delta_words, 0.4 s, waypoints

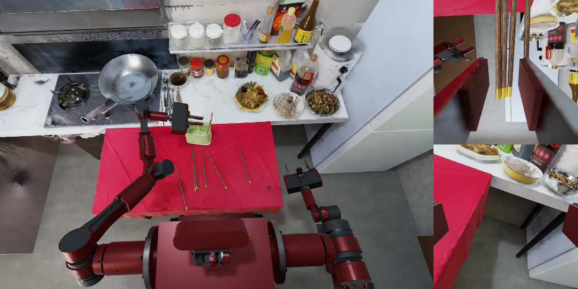R 386 1142 386, -4 40 92, 95 -28 17, 92. L -100 1049 592, 96 27 1, 0 -3 100, 24. Camera 1273, -2 92 40, 100 2 0

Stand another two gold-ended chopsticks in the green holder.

R right 0 tipaway 0 close 1 L left 3 down 38 near 60 tipaway 6 cw 10 tipleft 19 open 1
